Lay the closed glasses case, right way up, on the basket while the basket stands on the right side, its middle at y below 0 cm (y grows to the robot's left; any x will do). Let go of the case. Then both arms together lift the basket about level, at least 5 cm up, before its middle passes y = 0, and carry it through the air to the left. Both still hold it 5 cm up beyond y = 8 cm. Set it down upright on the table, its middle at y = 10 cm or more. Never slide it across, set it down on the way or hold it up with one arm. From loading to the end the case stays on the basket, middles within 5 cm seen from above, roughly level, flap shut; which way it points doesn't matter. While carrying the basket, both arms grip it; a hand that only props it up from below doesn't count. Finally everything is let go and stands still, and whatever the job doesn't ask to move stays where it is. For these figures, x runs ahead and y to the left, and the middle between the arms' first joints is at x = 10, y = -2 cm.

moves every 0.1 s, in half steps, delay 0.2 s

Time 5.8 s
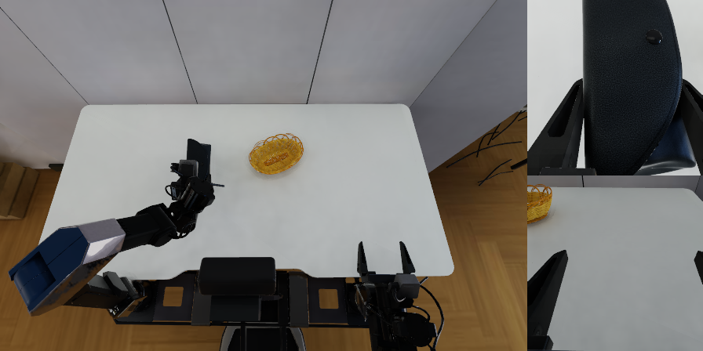C566 R576665277502501600600499498098 L455676328496556582600507500066

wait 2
R494492505492496506495 L519498506
R487486512484492509495 L540498510500502500490
R479476536469488516486 L577496519501506502490
R472474556458486521488 L601498521500508503490
R472480579451486522483 L615496526500510500490
R478490597447490523489 L615494526500508500490
R474498608447488520484 L612496526500508500490
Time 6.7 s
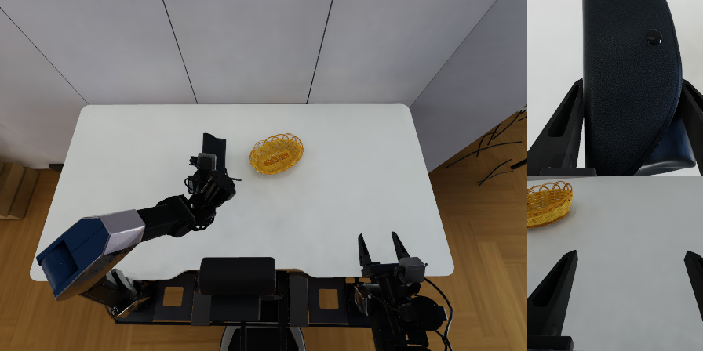C566 R572659283492516598599510506080 L469674332498556583600506498066

R469506619447490520489 L615496526500508500490
R463516621450490517483 L614496524500508500490
R456522621452492516488 L615494523502508499490
R455530609457492513486 L604496522502508499490
R456534594462494509491 L593496520500506500490
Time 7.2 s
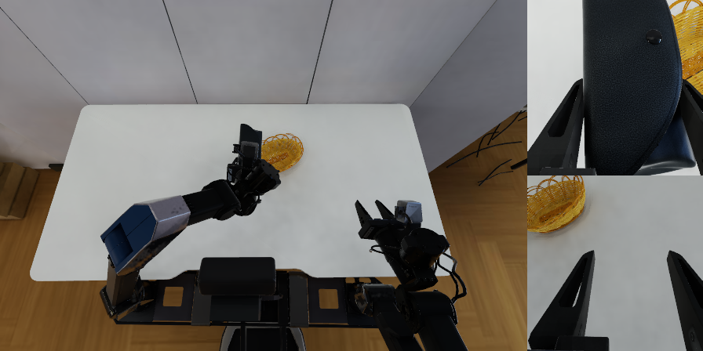C566 R566655303482542589596527507053 L495672339503556583599506492065

R468536564471496505492 L571498514501506502490
R475528544480498503500 L554498509
R487520522488500501500 L528502501
R496510511 L513498498
R500506503 L505496496
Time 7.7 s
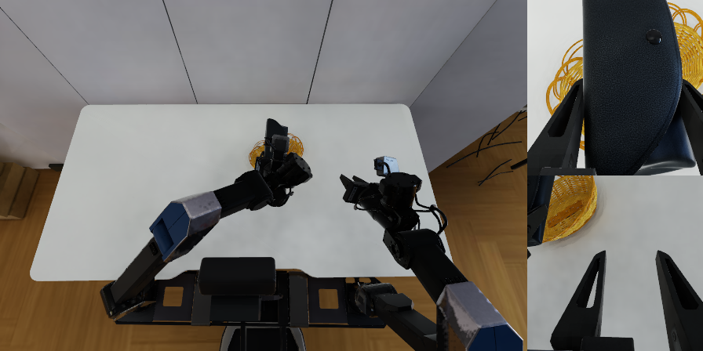C566 R559659319475558578594535504039 L512673343506556582599507488065

L502498496
L504500495
L502500496
L502500496
hold
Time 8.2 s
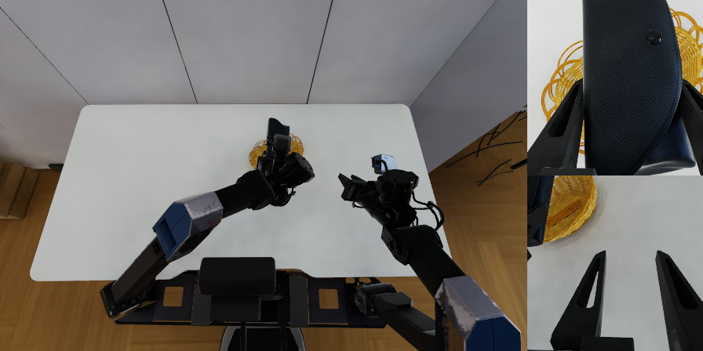C566 R558659320475559577594535504039 L513672343506556583599507488065

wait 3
L499516498
L496534495
L496544495
L496542495
L499530498
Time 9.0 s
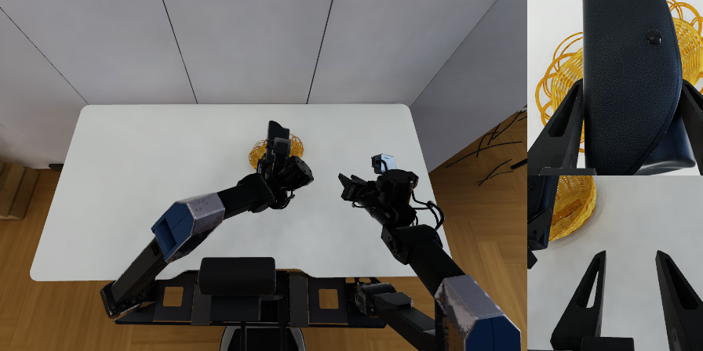C566 R558660320475559577594535503039 L513676343506556583599507488065

L500524500
L501516502
L500514500
L500510500499500498521
L500510500497500500521
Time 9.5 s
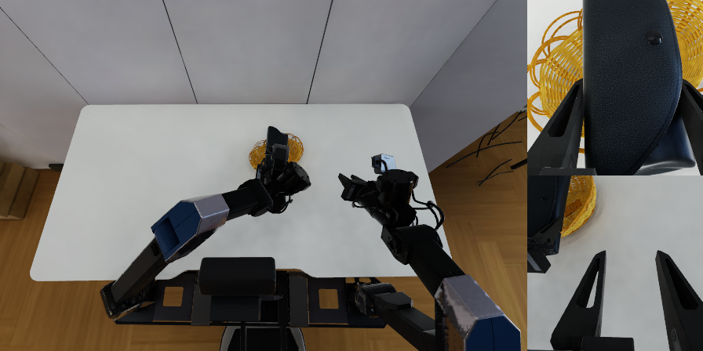C566 R558660320475559577594535503039 L512681342506556583599507488065

L500508500498500501518
L501506502
L501506502
L501504502
hold
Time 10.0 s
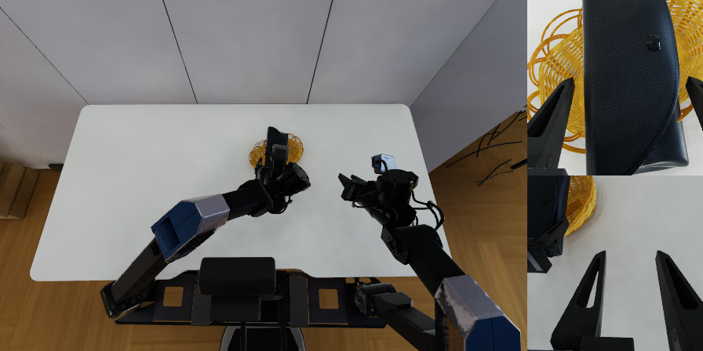C566 R558660320475559577594535503039 L512682342506556583599506488085

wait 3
R490506513494498502500 L500480500
R479512528490498503500 L500458500
R463524551479500506500 L487436502488502491500
R451536565472500506500 L474424505475504484500
R445544574468498504500 L450442513461504475487
R444552575465498504500 L434472522450504467487
R445554574466498505500 L420500523443504468471
